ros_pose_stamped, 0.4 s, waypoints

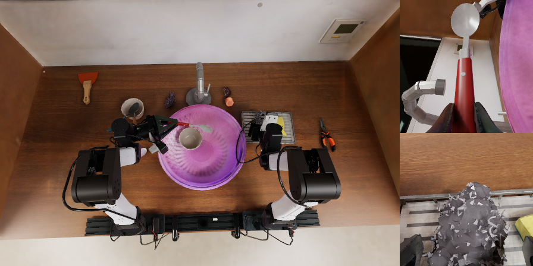R 399 -270 48, 85 -10 -52, -12 -99 0, 76. L 347 98 190, 26 -97 2, -10 -5 -99, 16. Camera 28 25 915, 36 -2 -93, -3 -100 1
right_pose: {position: {x: 0.3994, y: -0.2698, z: 0.0482}, orientation: {x: 0.872, y: -0.053, z: 0.487, w: 0.029}}
right_gripper: {position: 0.0756}
left_pose: {position: {x: 0.3466, y: 0.0983, z: 0.1904}, orientation: {x: -0.127, y: 0.689, z: -0.712, w: 0.056}}
left_gripper: {position: 0.0159}

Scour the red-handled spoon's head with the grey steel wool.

right_pose: {position: {x: 0.3861, y: -0.2685, z: 0.0317}, orientation: {x: 0.882, y: -0.055, z: 0.468, w: 0.028}}
right_gripper: {position: 0.0672}
left_pose: {position: {x: 0.3464, y: 0.0982, z: 0.1906}, orientation: {x: -0.127, y: 0.688, z: -0.712, w: 0.056}}
left_gripper: {position: 0.0000}
